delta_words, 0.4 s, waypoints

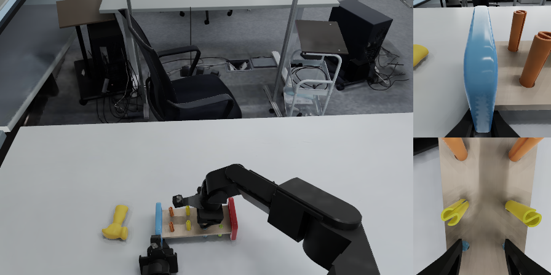R -2 842 463, -22 98 -2, -10 0 99, 46. L -129 891 414, -8 34 94, 100 0 8, 15. Camera 910, 1 73 69, 100 -1 0

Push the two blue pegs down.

R left 3 up 25 near 1 tipright 1 open 1 L right 0 close 15
